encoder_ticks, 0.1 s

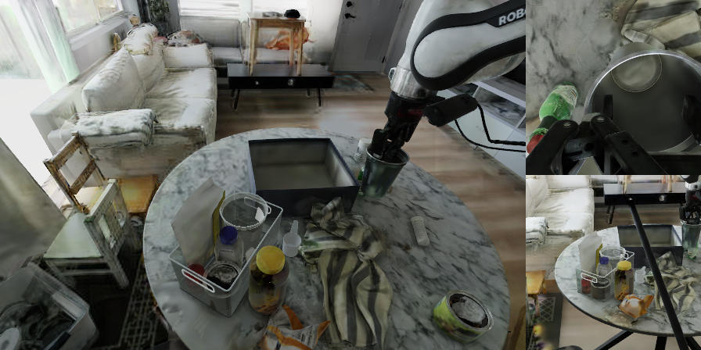R joints -18 7 3 -116 -1 124 -10, 559 -151 237, -2 -1 -100, 9 100 -1, 60. Camera 370 431 585, 58 -53 -62, -65 -76 5
1841,2131,2086,733,2036,3460,1935,60

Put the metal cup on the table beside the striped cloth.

1798,2145,2048,677,2049,3548,1919,61
